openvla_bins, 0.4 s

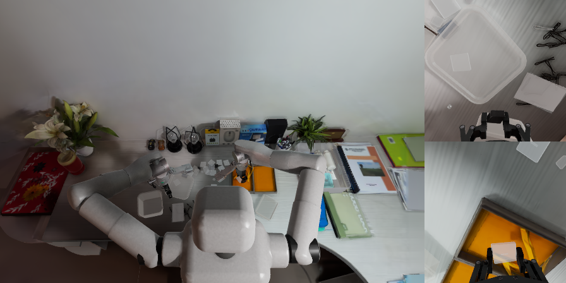R 158 202 1287, 6 58 81, -45 -71 54, 36. L -234 263 1222, 0 58 82, 51 71 -50, 24. Camera 1234, 0 -57 -82

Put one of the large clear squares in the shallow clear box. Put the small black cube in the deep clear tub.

200 178 95 128 139 144 78 128 128 128 128 128 128 28
